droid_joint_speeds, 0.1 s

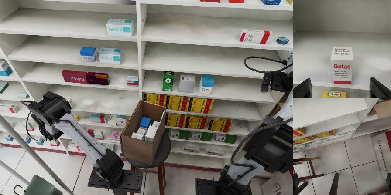R joints -32 80 101 -84 -8 -16, 259 -347 406, 45 -11 -89, -25 -97 -1, 98. L joints 63 145 67 55 54 19, 354 597 79, 97 10 -23, 11 -99 -1, 65. Camera -265 55 886, 68 8 -73, 12 -99 0

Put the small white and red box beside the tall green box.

[0.00, 0.00, 0.00, 0.00, 0.00, 0.00, 0.00, -0.01, 0.00, 0.01, -0.02, -0.02, 0.01, 0.34]
